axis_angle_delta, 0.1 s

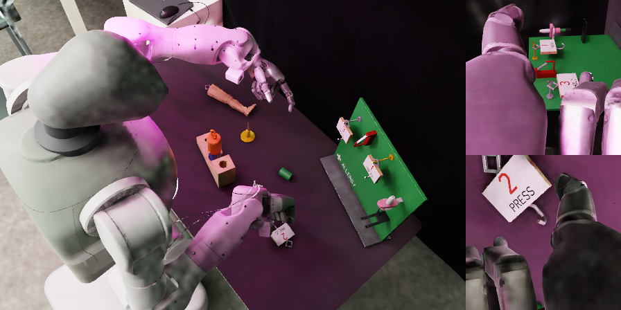R 352 -306 47, -5 -47 -88, -100 7 2, 79, tips -60 -52 201, -58 -147 200, -26 -78 97, -6 -81 91, 13 -87 80. L 530 -76 264, -56 -81 -18, 63 -27 -73, 84, tips -61 52 195, -65 151 194, -28 80 95, -8 83 91, 11 89 81. Camera -20 -527 1156, 33 39 -86, 77 -64 0

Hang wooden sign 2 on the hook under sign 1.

right position: 0.0 -0.2 -0.3; rotation: 0.73 0.11 -0.68 0.1; gripper: 7.8
left position: 0.0 0.0 0.0; gripper: 8.6; thumb: 0.0 0.0 0.0; index: 0.0 0.0 0.0
